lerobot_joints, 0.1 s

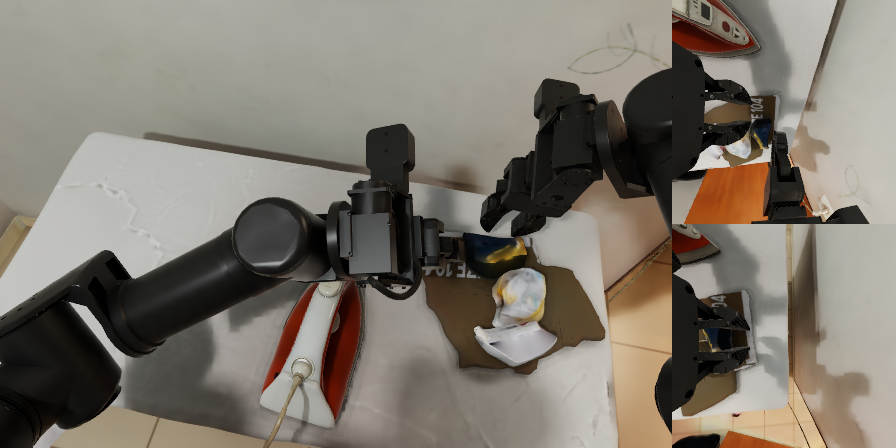R joints -86 -20 72 -33 -124 76 -49, 601 -200 60, 16 5 -99, 1 -100 -5, 31. L joints -52 14 -54 -96 122 23 78, 502 -102 100, 42 -36 -83, 5 -91 42, 31. Camera 159 -32 711, 51 11 -85, 21 -98 0
{"right_j1.pos": -86.1, "right_j2.pos": -20.3, "right_j3.pos": 72.4, "right_j4.pos": -32.8, "right_j5.pos": -124.2, "right_j6.pos": 75.5, "right_j7.pos": -48.8, "right_grip.pos": 29, "left_j1.pos": -52.0, "left_j2.pos": 13.9, "left_j3.pos": -53.7, "left_j4.pos": -95.5, "left_j5.pos": 122.2, "left_j6.pos": 22.8, "left_j7.pos": 78.5, "left_grip.pos": 30}

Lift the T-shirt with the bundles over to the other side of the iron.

{"right_j1.pos": -89.1, "right_j2.pos": -23.3, "right_j3.pos": 71.5, "right_j4.pos": -34.6, "right_j5.pos": -129.5, "right_j6.pos": 78.5, "right_j7.pos": -52.5, "right_grip.pos": 28, "left_j1.pos": -52.0, "left_j2.pos": 13.9, "left_j3.pos": -53.7, "left_j4.pos": -95.5, "left_j5.pos": 122.2, "left_j6.pos": 22.8, "left_j7.pos": 78.5, "left_grip.pos": 29}
